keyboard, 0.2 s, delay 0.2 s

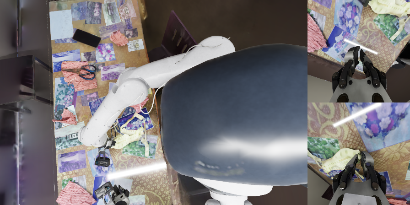R -245 983 -40, 10 97 -21, -99 13 11, 10. L -167 870 -240, -27 88 38, 82 0 58, 0. Camera 1002, 0 98 20, 100 0 0

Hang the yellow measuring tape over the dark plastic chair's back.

R> d4 r17 w1 l1 x10
